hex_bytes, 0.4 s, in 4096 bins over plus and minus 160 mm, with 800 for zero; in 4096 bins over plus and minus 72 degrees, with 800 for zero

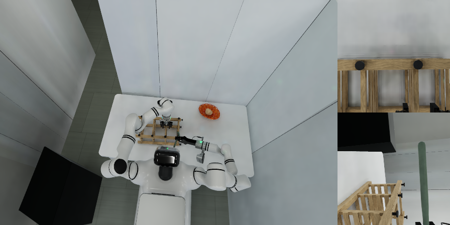R 75 1184 424, -93 21 31, -20 -98 7, 12. L 2 1239 534, 0 100 0, 100 0 -6, 40. Camera 1412, 1 88 47, 100 -2 0

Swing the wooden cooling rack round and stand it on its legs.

800800800800800800FFF7F87FE86A8008008005C1
